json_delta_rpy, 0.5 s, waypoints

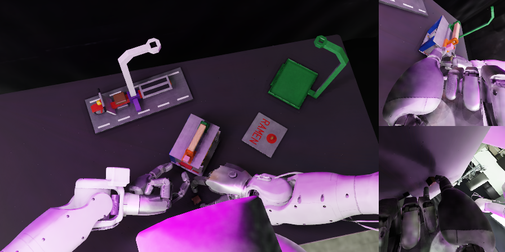R 280 -20 20, -13 56 -82, -97 -23 0, 33, tips -51 -72 201, -48 -113 200, -28 -77 98, -6 -78 91, 12 -85 82. L 345 28 140, 67 -71 -21, -71 -70 11, 29, tips -47 78 196, -46 115 196, -26 79 99, -6 81 93, 13 87 83. Camera 172 34 1059, 29 -6 -96, -21 -98 0

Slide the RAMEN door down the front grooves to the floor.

{"right": {"position": {"x": -2.7, "y": 10.5, "z": -8.7}, "rotation": {"roll": 0.1, "pitch": 0.1, "yaw": 0.1}, "grip": 0.14, "thumb": {"thumb_x": 4.2, "thumb_y": -8.3, "thumb_z": -2.8}, "index": {"index_x": 2.8, "index_y": 7.9, "index_z": -2.5}}, "left": {"position": {"x": 0.1, "y": -0.2, "z": 0.2}, "grip": 0.34, "thumb": {"thumb_x": 0.2, "thumb_y": 0.5, "thumb_z": -0.2}, "index": {"index_x": 0.3, "index_y": -0.9, "index_z": -0.3}}}
